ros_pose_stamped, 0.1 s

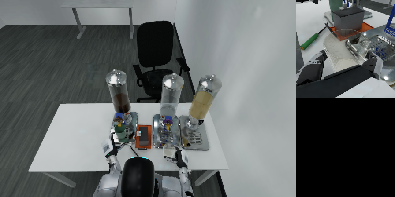R 270 -174 69, 46 81 -36, 87 -49 -1, 81, tips 12 87 174, 11 188 178, -1 112 104, -22 117 102, -41 127 102. L 321 185 135, 74 -46 -49, 64 69 33, 90, tips 13 85 167, 17 196 177, 17 112 102, 38 117 97, 57 126 94. Camera -128 -36 1108, 65 2 -76, 4 -100 0
right_pose: {position: {x: 0.2704, y: -0.1738, z: 0.0694}, orientation: {x: -0.714, y: -0.413, z: -0.487, w: 0.288}}
right_gripper: {position: 0.0813}
right_thumb: {thumb_x: 0.0119, thumb_y: 0.0866, thumb_z: 0.1736}
right_index: {index_x: 0.0107, index_y: 0.1884, index_z: 0.1781}
right_middle: {middle_x: -0.0012, middle_y: 0.1117, middle_z: 0.1042}
right_ring: {ring_x: -0.0219, ring_y: 0.1175, ring_z: 0.1020}
right_little: {little_x: -0.0410, little_y: 0.1272, little_z: 0.1019}
left_pose: {position: {x: 0.3210, y: 0.1853, z: 0.1350}, orientation: {x: 0.390, y: 0.769, z: -0.042, w: 0.504}}
left_gripper: {position: 0.0897}
left_thumb: {thumb_x: 0.0131, thumb_y: 0.0848, thumb_z: 0.1673}
left_index: {index_x: 0.0169, index_y: 0.1961, index_z: 0.1766}
left_middle: {middle_x: 0.0170, middle_y: 0.1118, middle_z: 0.1018}
left_ring: {ring_x: 0.0378, ring_y: 0.1168, ring_z: 0.0967}
left_little: {little_x: 0.0571, little_y: 0.1257, little_z: 0.0936}

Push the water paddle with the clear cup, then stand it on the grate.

right_pose: {position: {x: 0.2724, y: -0.1766, z: 0.0874}, orientation: {x: -0.712, y: -0.409, z: -0.495, w: 0.284}}
right_gripper: {position: 0.0359}
right_index: {index_x: 0.0106, index_y: 0.1877, index_z: 0.1782}
left_pose: {position: {x: 0.3190, y: 0.1667, z: 0.1437}, orientation: {x: 0.477, y: 0.749, z: -0.017, w: 0.460}}
left_gripper: {position: 0.0960}
left_thumb: {thumb_x: 0.0131, thumb_y: 0.0849, thumb_z: 0.1673}
left_index: {index_x: 0.0169, index_y: 0.1960, index_z: 0.1766}
left_little: {little_x: 0.0570, little_y: 0.1257, little_z: 0.0934}
